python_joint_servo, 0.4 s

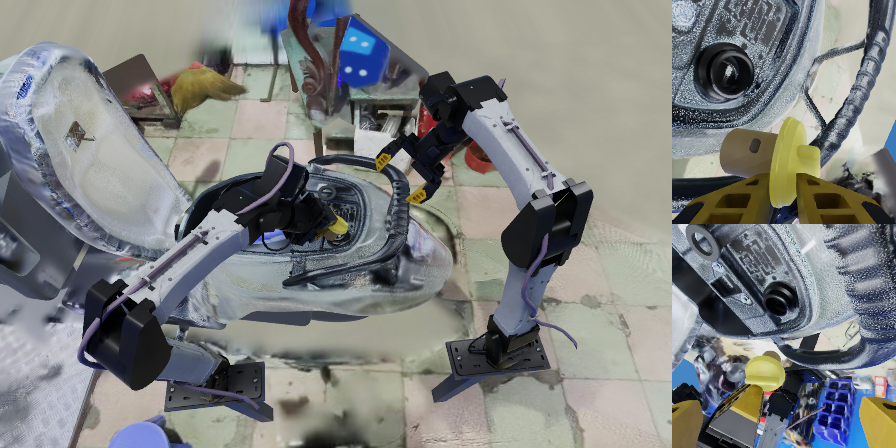R joints 16 107 111 -88 -36 59, 322 -117 895, -7 59 -80, -68 -62 -39, 79. L joints -38 83 69 -40 20 -67, 263 35 849, 24 -60 -76, 30 -70 65, 12. Camera -162 44 1563, 51 -3 -86, -10 -99 -2
right.servo_j([0.271, 1.871, 1.940, -1.530, -0.622, 1.033])
right.gripper.move(0.079)
left.servo_j([-0.665, 1.440, 1.199, -0.695, 0.341, -1.176])
left.gripper.move(0.012)

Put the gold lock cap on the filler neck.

right.servo_j([0.433, 2.039, 1.980, -1.509, -0.866, 1.539])
left.servo_j([-0.685, 1.446, 1.202, -0.669, 0.285, -1.236])
left.gripper.move(0.000)
